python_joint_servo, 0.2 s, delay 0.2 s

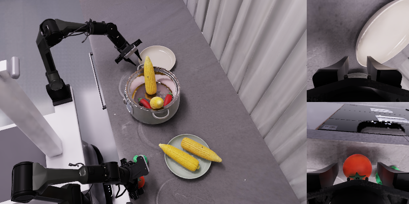R joints -3 70 -35 7 38 -12, 248 -302 26, 37 2 -93, -6 100 0, 84. L joints 10 100 -69 -35 44 113, 420 279 62, 49 -33 -81, 87 21 44, 33. Camera 216 -600 1073, 17 51 -84, 95 -32 0
right.servo_j([-0.061, 1.229, -0.604, 0.116, 0.669, -0.218])
right.gripper.move(0.084)
left.servo_j([0.168, 1.749, -1.205, -0.610, 0.771, 1.969])
left.gripper.move(0.033)

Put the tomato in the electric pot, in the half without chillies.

right.servo_j([-0.061, 1.224, -0.597, 0.117, 0.655, -0.231])
right.gripper.move(0.014)
left.gripper.move(0.032)
